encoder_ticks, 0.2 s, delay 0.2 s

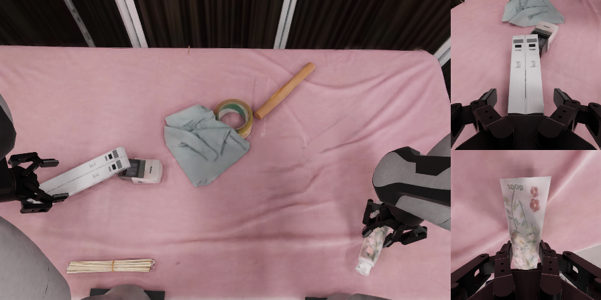R joints -18 -9 -4 -169 2 136 -42, 197 -324 65, -38 19 -91, -45 -89 1, 37. L joints 0 21 51 -146 -63 111 121, 305 436 65, 33 -64 -69, -89 -45 0, 84. Camera 88 31 871, 36 0 -93, 4 -100 1
1841,1951,2004,120,2069,3596,1574,37,2053,2291,2627,390,1330,3306,3429,84

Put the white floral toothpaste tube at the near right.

1841,1971,1999,124,2075,3614,1566,0,2055,2298,2615,388,1317,3311,3436,84
